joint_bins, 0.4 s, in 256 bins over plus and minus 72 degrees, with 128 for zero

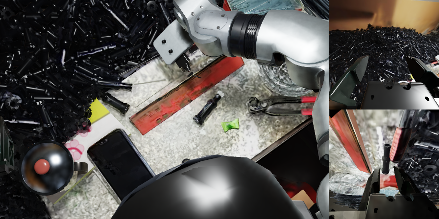R joints -79 -36 83 27 -7 38 69, 319 -178 27, 2 -26 -97, 99 10 0, 28. L joints -14 23 39 -52 -19 76 -35, 287 219 195, 92 -23 -31, -23 -97 4, 82. Camera 114 14 725, 16 -8 -98, -44 -90 0

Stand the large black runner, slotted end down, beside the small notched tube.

130 132 128 135 128 125 125 84 128 128 128 128 128 128 128 255
